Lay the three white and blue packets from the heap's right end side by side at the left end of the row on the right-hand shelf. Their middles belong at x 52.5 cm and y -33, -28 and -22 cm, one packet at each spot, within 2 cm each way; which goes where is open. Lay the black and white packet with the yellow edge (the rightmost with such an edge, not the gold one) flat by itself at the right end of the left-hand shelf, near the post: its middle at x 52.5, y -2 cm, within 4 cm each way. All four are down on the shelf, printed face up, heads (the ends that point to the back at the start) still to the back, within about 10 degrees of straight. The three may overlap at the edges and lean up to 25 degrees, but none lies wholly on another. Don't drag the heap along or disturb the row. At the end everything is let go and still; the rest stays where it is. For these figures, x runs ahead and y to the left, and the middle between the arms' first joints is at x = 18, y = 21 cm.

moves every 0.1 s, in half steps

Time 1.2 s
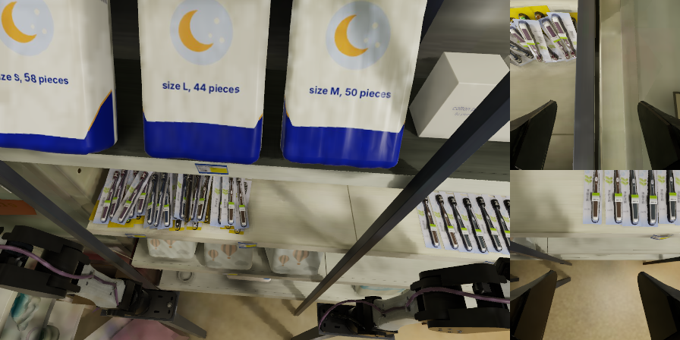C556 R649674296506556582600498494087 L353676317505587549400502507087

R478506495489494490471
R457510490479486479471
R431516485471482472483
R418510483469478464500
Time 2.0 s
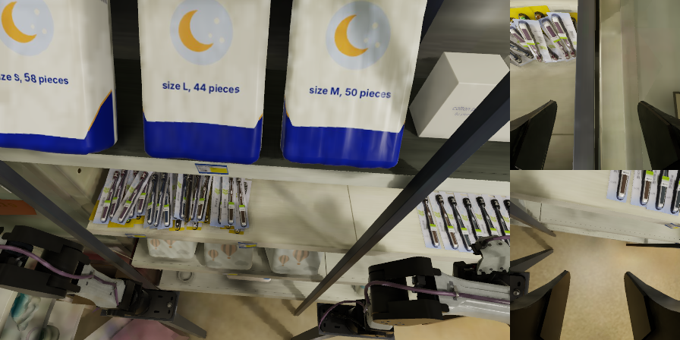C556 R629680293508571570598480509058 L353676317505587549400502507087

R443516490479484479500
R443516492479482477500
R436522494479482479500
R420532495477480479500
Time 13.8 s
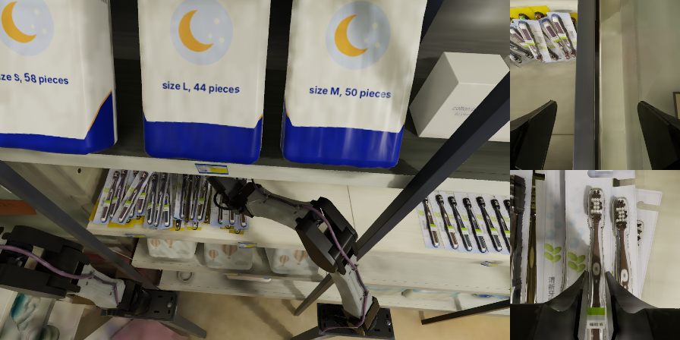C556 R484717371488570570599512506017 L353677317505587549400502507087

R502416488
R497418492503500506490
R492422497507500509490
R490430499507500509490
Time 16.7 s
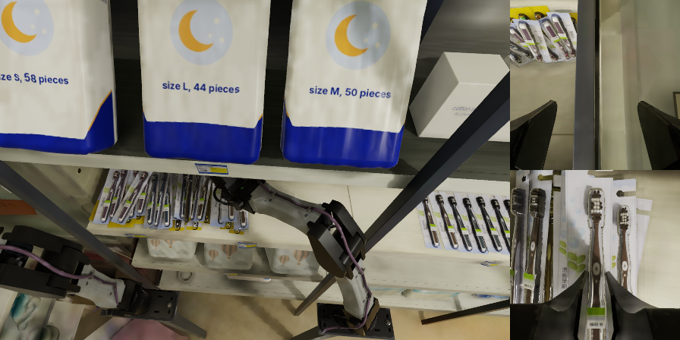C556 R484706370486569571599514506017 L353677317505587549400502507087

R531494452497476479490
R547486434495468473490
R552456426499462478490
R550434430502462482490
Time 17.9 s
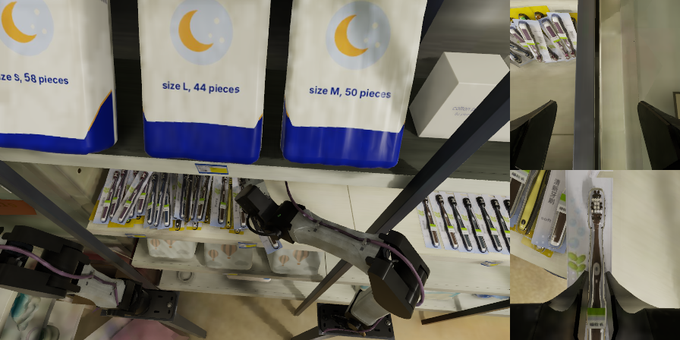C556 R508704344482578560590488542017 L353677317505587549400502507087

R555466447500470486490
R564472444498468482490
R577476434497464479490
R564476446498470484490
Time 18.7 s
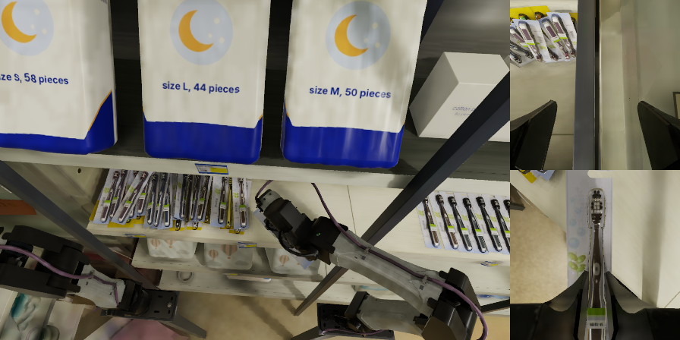C556 R525697330477581553574479564017 L353677317505587549400502507087

R577482454496472481490
R581486452495468479490
R592486444495466477490
R577486452494470481490
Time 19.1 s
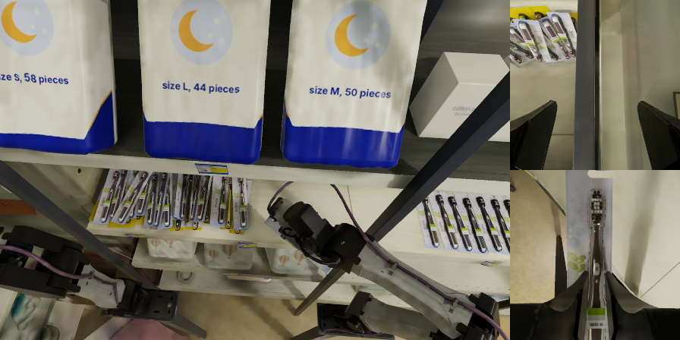C556 R535693324476583550564475573017 L353677317505587549400502507087

R577488452494470481490
R582492448493468479490
R592490442493466477490
R576492447495470479490
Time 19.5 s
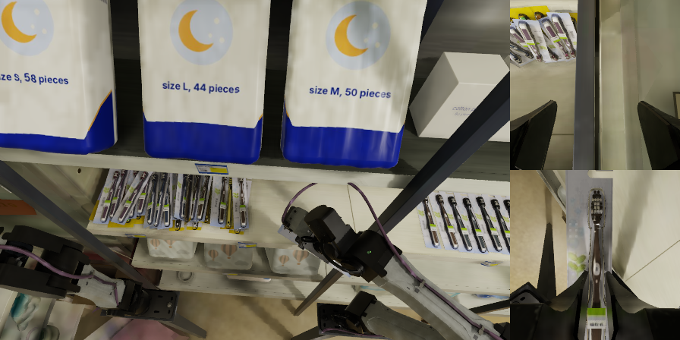C556 R547689319476585546552471580017 L353677317505587549400502507087

R576496446495468477490
R580500444493468475490
R593496440494466473490
R576498447493470479490
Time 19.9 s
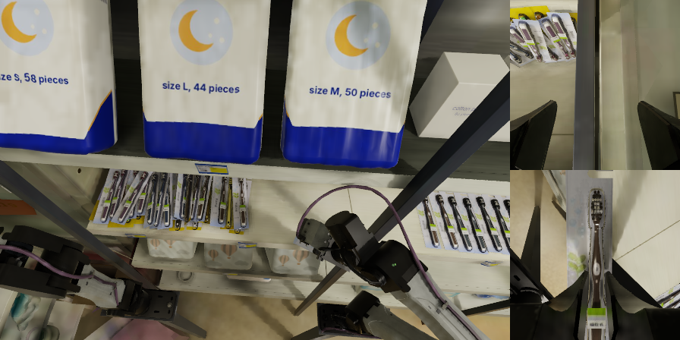C556 R557688314479587544542467585017 L353677317505587549400502507087

R574500445491468475490
R576500446492466471490
R578498448494468469490
R584496449493468465490
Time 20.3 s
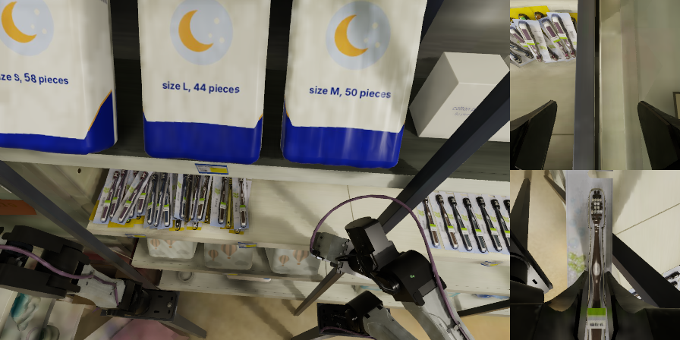C556 R568687308486591540530465589017 L353677317505587549400502507087

R587496449491468460490
R573496455491472464490
R571496453489476464490
R575496451487480460490
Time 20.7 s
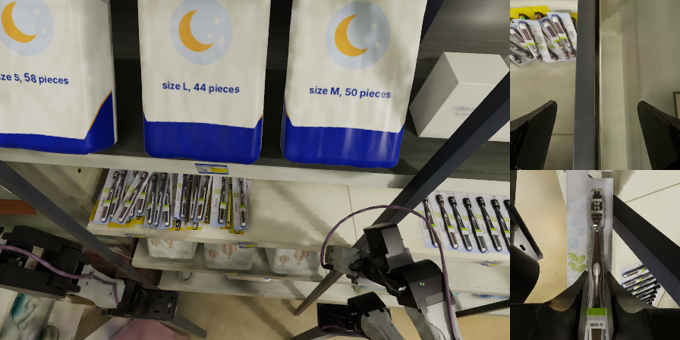C556 R581687303500594535516466592017 L353677317505587549400502507087

R571498455487486464490
R573498453488502468490
R575500449488516472490
R573500449490530481490
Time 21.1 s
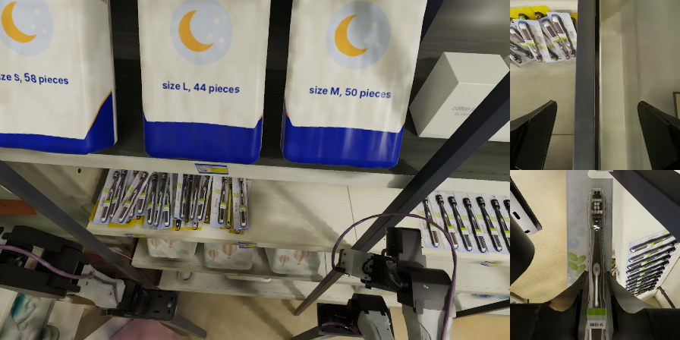C556 R591687299513594531520467592017 L353677317505587549400502507087

R563502454490532487490
R547502462495530495490
R536504472501528504490
R537508483509530509490
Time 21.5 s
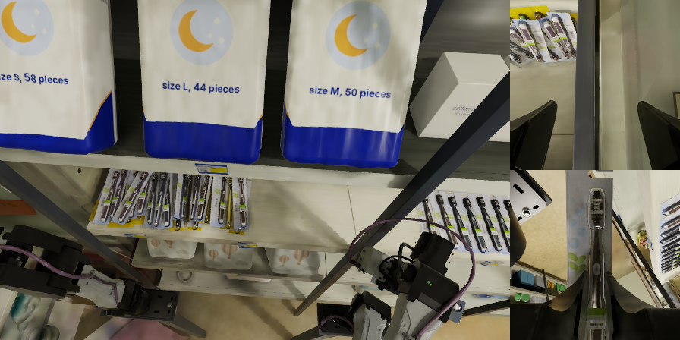C556 R602687289525595521548469582017 L353677317505587549400502507087

R537508493515528512490
R544510506522522513490
R549512515526520514490
R557514528534518515490
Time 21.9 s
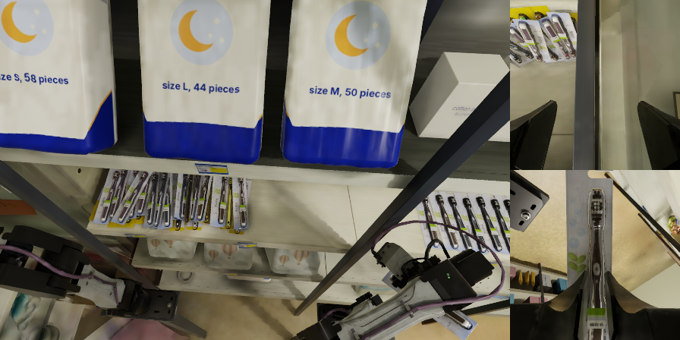C556 R610689286521595522569470565017 L353677317505587549400502507087

R563516543538514515490
R567516561542512516490
R567512575545510514490
R553504572539508507490
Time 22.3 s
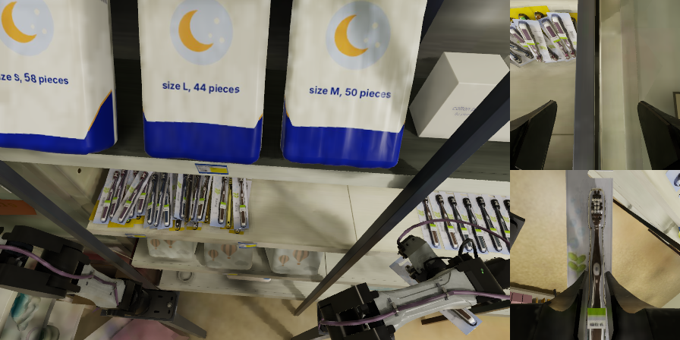C556 R620695292511593534579471554017 L353677317505587549400502507087

R549498575539512507490
R546494581537516507490
R546496591539516511490
R545496599539516511490
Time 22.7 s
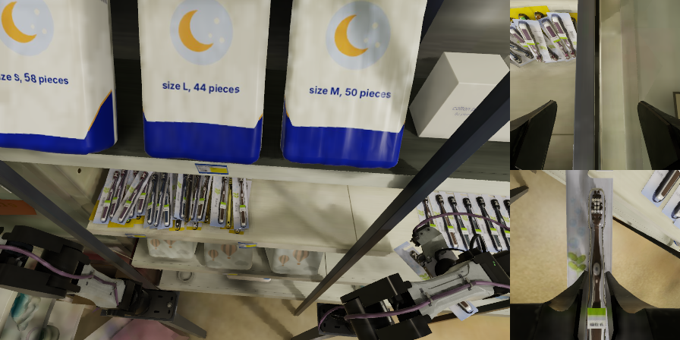C556 R626698300507590544584471545017 L353677317505587549400502507087

R545492601539518509490
R545490605537518509490
R535484585531516506490
R533484585531516508490
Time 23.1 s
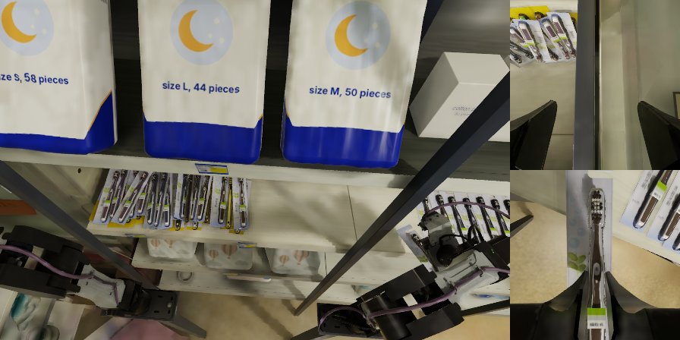C556 R632703314505584554590473533017 L353677317505587549400502507087

R532484591533518508490
R535488603535518513490
R529484587531514510490
R529484587529516510490
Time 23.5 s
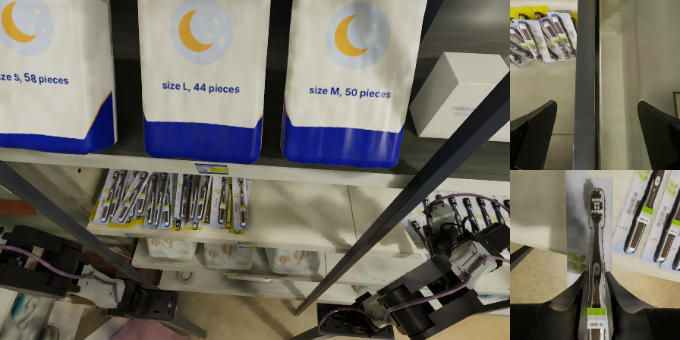C556 R635707324503579561595479523017 L353677317505587549400502507087

R530482593529516510490
R530486607530516514490
R526482590527514512490
R527486588527518512490
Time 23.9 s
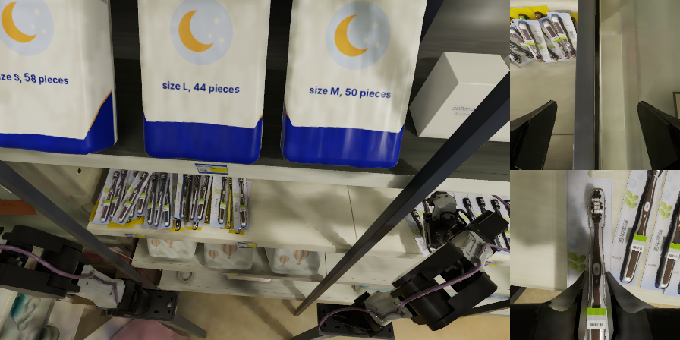C556 R637711336502575566598486513017 L353677317505587549400502507087

R526490590526520516490
R526498596526520518490
R520504589520522519490
R518500577514520514490
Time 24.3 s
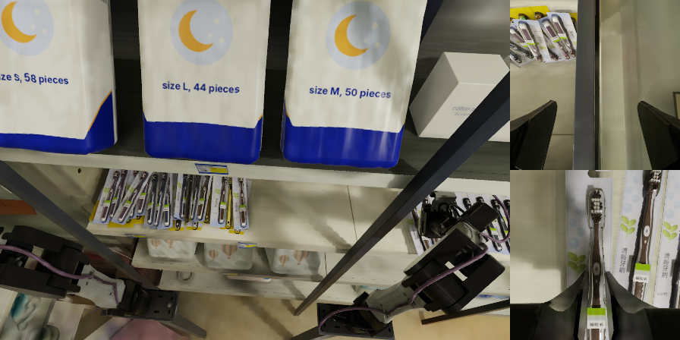C556 R639717346501572569600497502017 L353677317505587549400502507087

R519494567511518511490
R521488551509516505490
R521492537508512501490
R519496527506508497490
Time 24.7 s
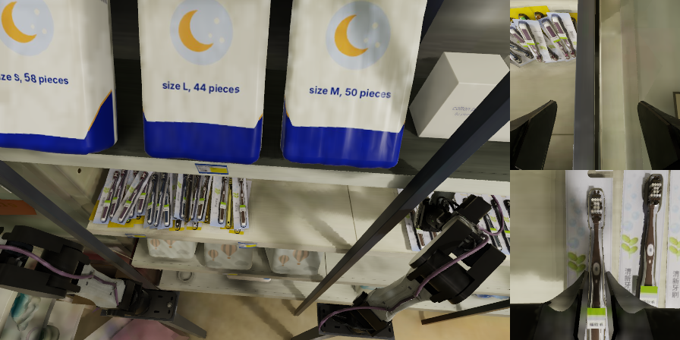C556 R639720351501571570600504495017 L353677317505587549400502507087

R517498522507504495490
R515498520507502493490
R512496518507500493490
R510498515505500493490
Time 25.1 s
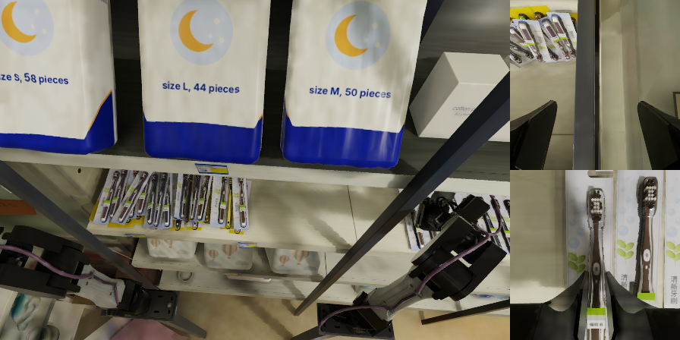C556 R641721353503570571600503493017 L353677317505587549400502507087

R504506513505500495490
R503508510
R501506508
R499502506
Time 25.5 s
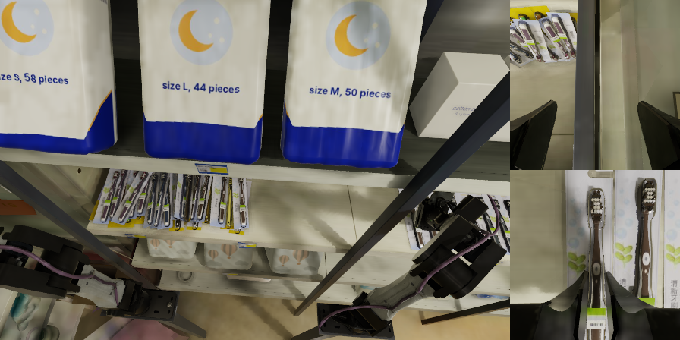C556 R641723354503570572600502493017 L353677317505587549400502507087

R499498506
R497500504
R497500504
R497500504
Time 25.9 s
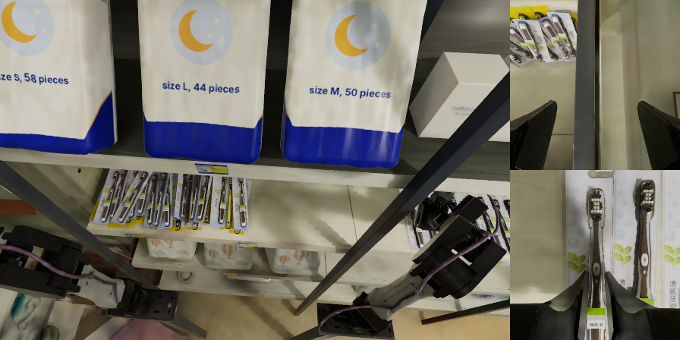C556 R641723354504569572600502493017 L353677317505587549400502507087

R497498504
R497498504
hold
hold
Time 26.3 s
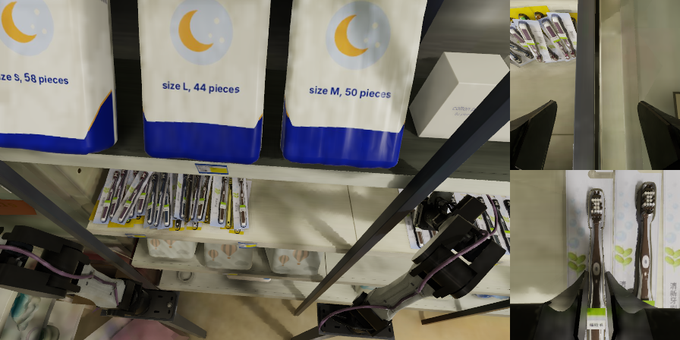C556 R641723354504569572600501493017 L353677317505587549400502507087

hold
hold
R500498500500500500519
R500496500500500500519
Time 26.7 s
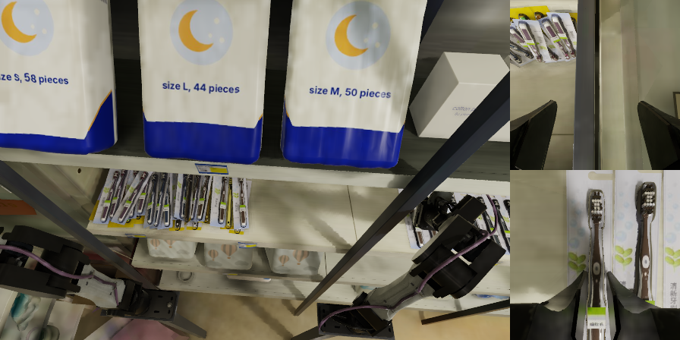C556 R641723354504569572600501493020 L353677317505587549400502507087

R500492500500500500515
R500488500
R500474500
R500458500
R499438496
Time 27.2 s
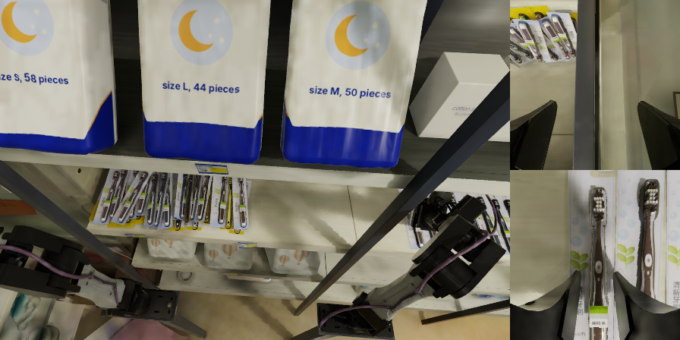C556 R640723354503570571600502493035 L353677317505587549400502507087

R503414494
R499394466507492493500
R491390432510484489500
R478406410510476489500
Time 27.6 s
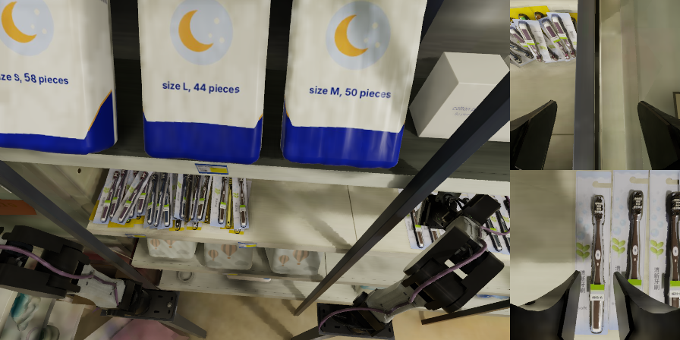C556 R641709349505567574600498495035 L353677317505587549400502507087

R470428405510474489500
R454454409509468491500
R451476431507472495500
R448472435509472491500
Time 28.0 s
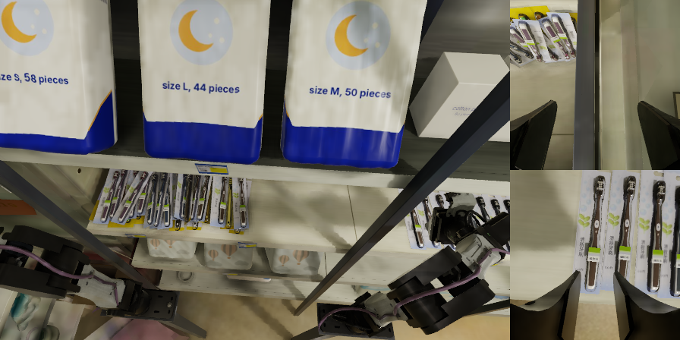C556 R639701337503564577600491504035 L353677317505587549400502507087

R446464434514472488500
R444456424516474484500
R451462441516478488500
R441464446514478488500
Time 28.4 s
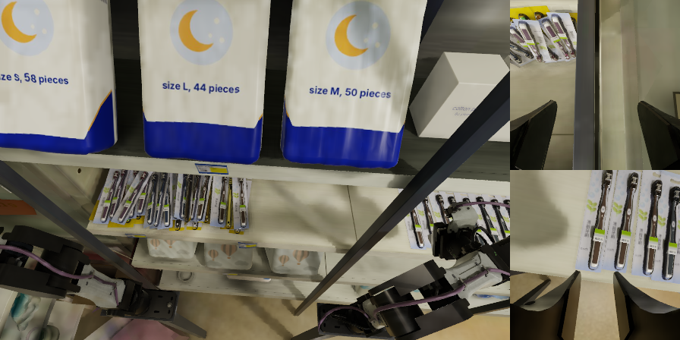C556 R635696326503559581598481510035 L353677317505587549400502507087

R428468446514480486500
R420464435516482484500
R430466450516484486500
R425470460514484488500
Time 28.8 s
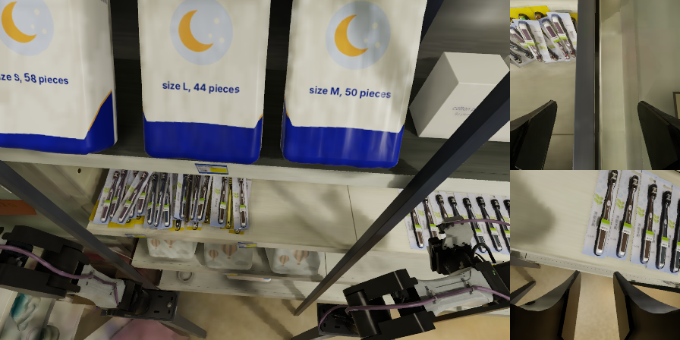C556 R628691317506554584594469513035 L353677317505587549400502507087

R412476464512486487500
R401472459512488485500
R415474471511490489500
R410480480507488491500
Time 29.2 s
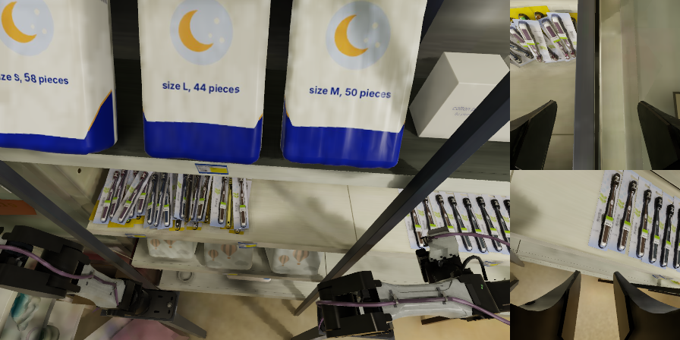C556 R619687310510552585590458515035 L353677317505587549400502507087

R397486486503486492500
R387484485502488488500
R380486490495482491500
R375496498488476498500
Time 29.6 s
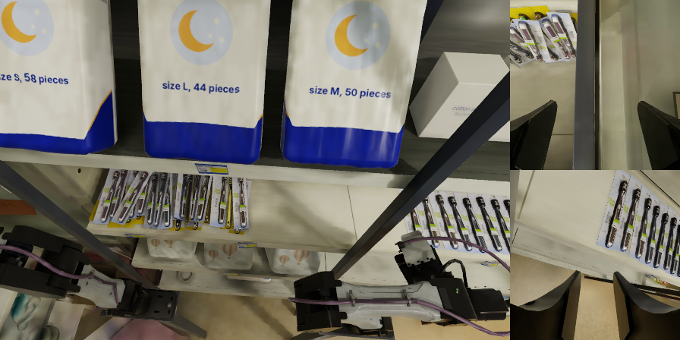C556 R607685308512553584583448521035 L353677317505587549400502507087

R379502500483474504500
R386508495476468511500
R390512489469468518500
R397514488468468528500
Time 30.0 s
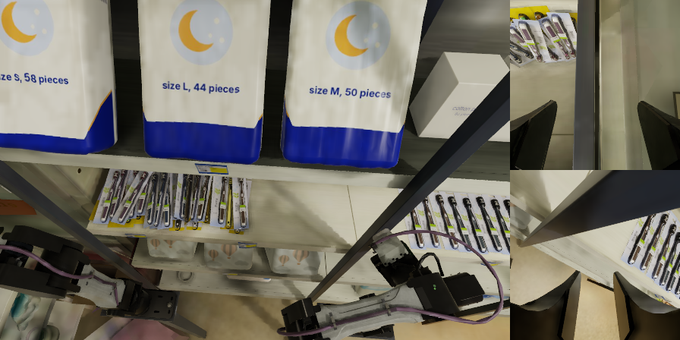C556 R591686310493561579576452544035 L353677317505587549400502507087

R399514487467472534500
R407514484471482536500
R411510484475488537500
R415506485481492534500
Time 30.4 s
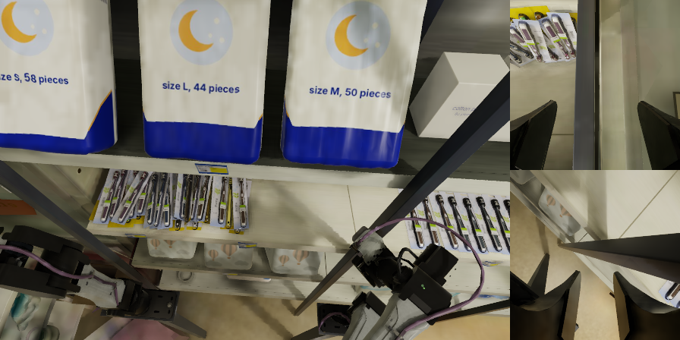C556 R574689309466568565570472566035 L353677317505587549400502507087

R417510487485494534500
R447510491488502527500
R452508498491504525500
R453502506493504525500
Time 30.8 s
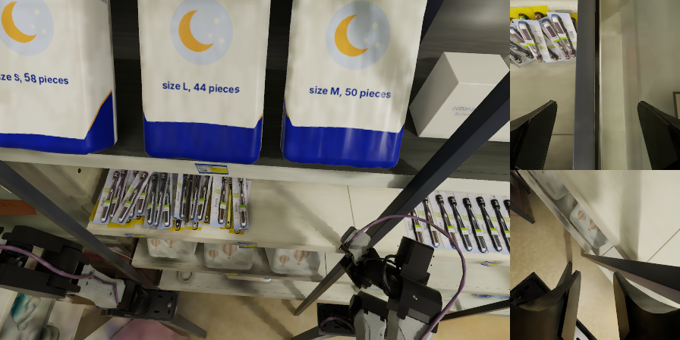C556 R563691308451566557567486573035 L353677317505587549400502507087

R435502516493496525500
R434500530493502525500
R439496552489516521500
R442494569490526517500
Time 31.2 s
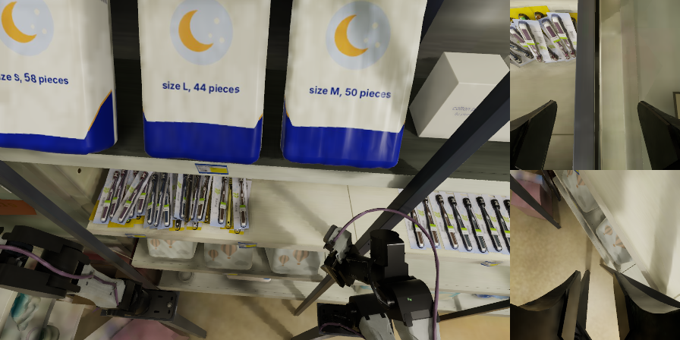C556 R550694308438564546559499581035 L353677317505587549400502507087

R454492577490532513500
R452494584493538509500
R448494586495540505500
R442494587496540503500
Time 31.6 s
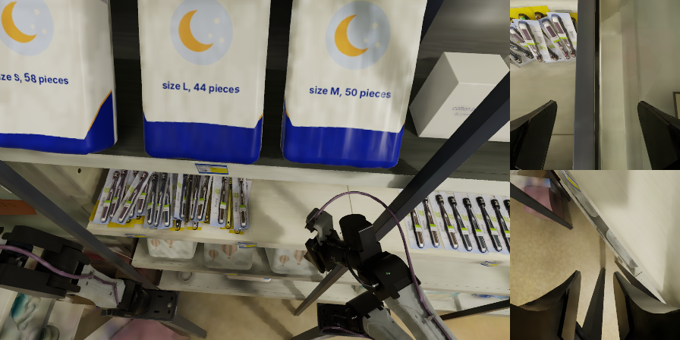C556 R541696315440567543565508576035 L353677317505587549400502507087

R458486575501536504500
R457476579508540503500
R447464584512540504500
R432464590512540502500
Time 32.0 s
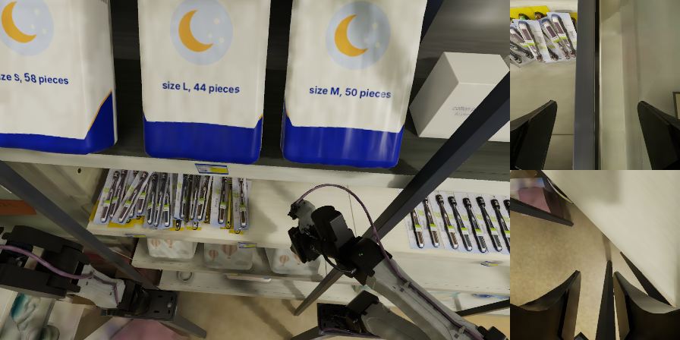C556 R533701322449573545574511566035 L353677317505587549400502507087

R447468580512536502500
R451474578512540502500
R447468580514540500500
R432472588514542498500
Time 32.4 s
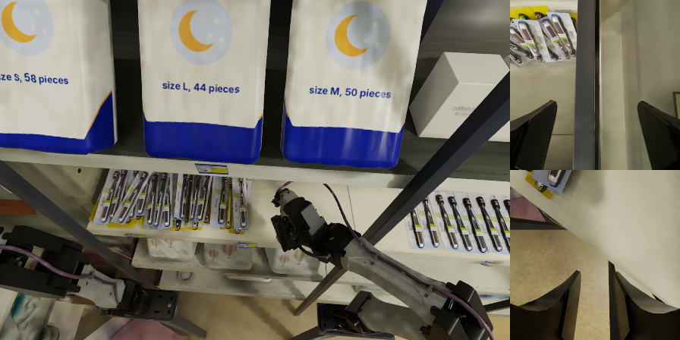C556 R523703331461577550584508553035 L353677317505587549400502507087

R448474576514536500500
R452476574514538500500
R452478576514540498500
R438482585515540496500
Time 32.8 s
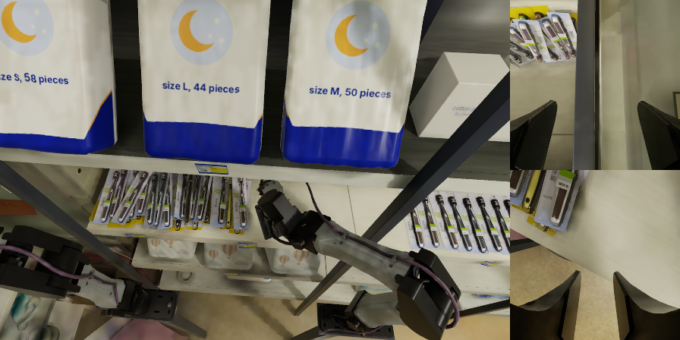C556 R513704339471578556591505541035 L353677317505587549400502507087

R455484569513534496500
R461486569512534498500
R460486573513534496500
R453494579513536494500
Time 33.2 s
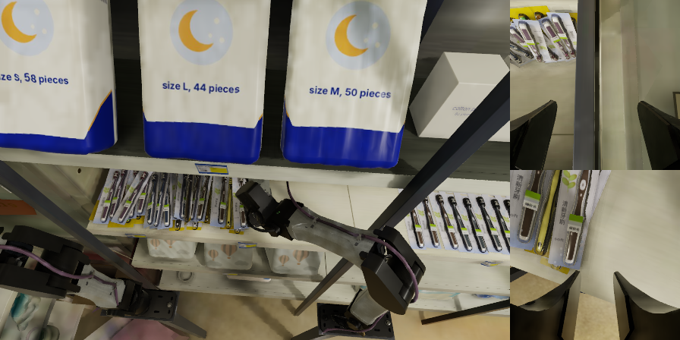C556 R503705349479576562596503528035 L353677317505587549400502507087

R468498560511530493500
R481500552509526491500
R490498547507522491500
R487494551509520493500
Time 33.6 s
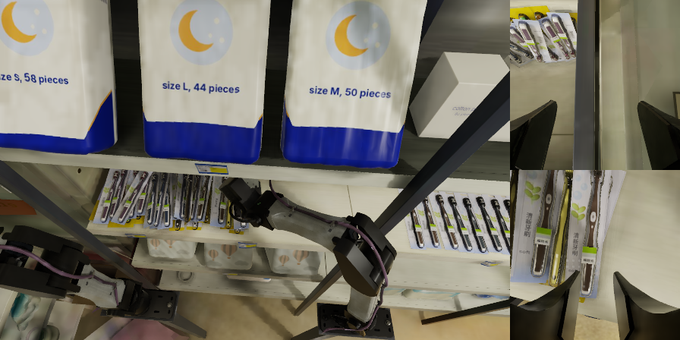C556 R496707356485574566598503519035 L353677317505587549400502507087

R492498543507518493500
R497498536505516491500
R500498532505514491500
R507496525505512491500
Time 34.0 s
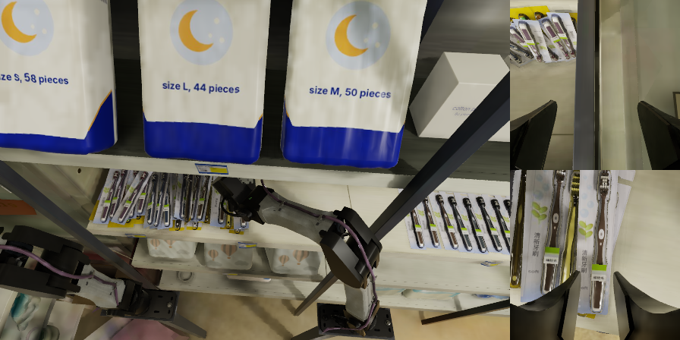C556 R492708361488573567599503514035 L353677317505587549400502507087

R513496522503508490500
R515496524503508490500
R514496530503506490500
R514498530503506490500
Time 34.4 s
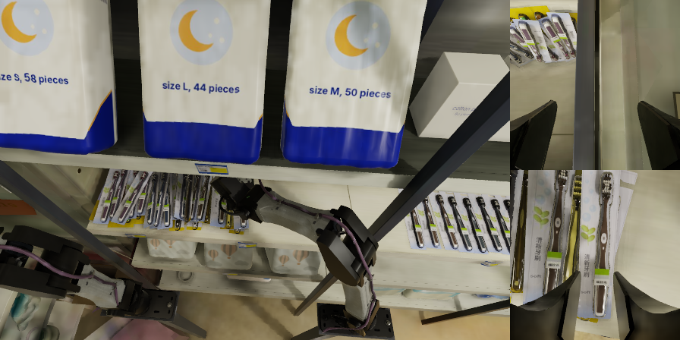C556 R491709362489573568599503514035 L353677317505587549400502507087

R516498530503506490500
R519496527503506490500
R521494527503506492500
R521492523503506490500
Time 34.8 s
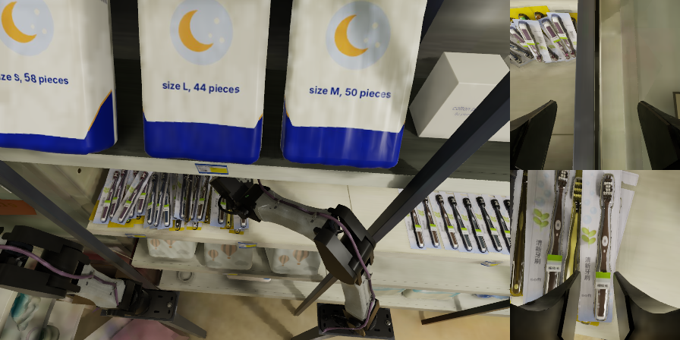C556 R491709362489573567599502513035 L353677317505587549400502507087

R519492523503506492500
R519492521503504492500
R519494521503504490500
R520496517503504490500
